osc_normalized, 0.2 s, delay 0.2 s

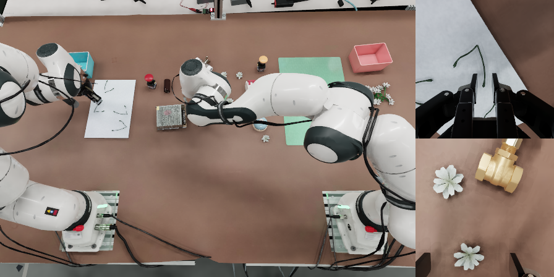R 405 106 16, -2 2 -100, -94 -34 1, 88. L 476 560 36, 0 0 -100, 58 82 0, 23. Camera -53 25 1032, 33 3 -94, 0 -100 -3

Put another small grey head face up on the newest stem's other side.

[0.000, 0.000, 0.000, 0.001, 0.004, -0.002, -1.00, 0.000, 0.000, 0.000, 0.000, 0.000, 0.000, 0.50]
